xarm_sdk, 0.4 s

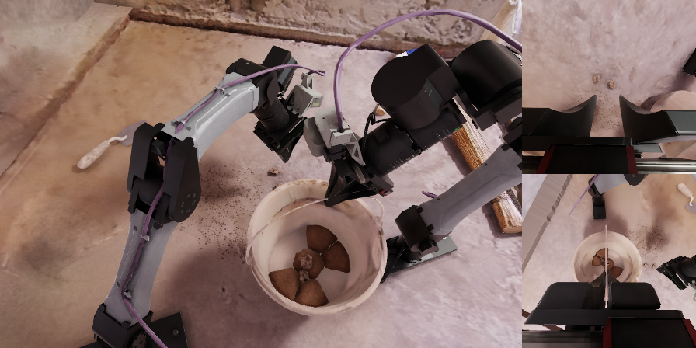R 23 -72 321, 7 74 -67, 100 -8 2, 2. L 289 -107 119, 3 -45 -89, -95 -28 11, 47. Camera -210 120 771, 56 -20 -81, -34 -94 0
right.set_servo_cartesian([22.7, -71.7, 321.4, 177.9, -47.7, 87.1])
right.set_gripper_position(22)
left.set_servo_cartesian([289.2, -107.0, 119.5, 172.9, -25.8, -70.7])
left.set_gripper_position(462)

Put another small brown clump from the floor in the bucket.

right.set_servo_cartesian([22.7, -71.6, 321.3, 177.9, -47.7, 87.1])
right.set_gripper_position(0)
left.set_servo_cartesian([311.4, -105.5, 52.6, 179.0, -20.8, -73.0])
left.set_gripper_position(465)
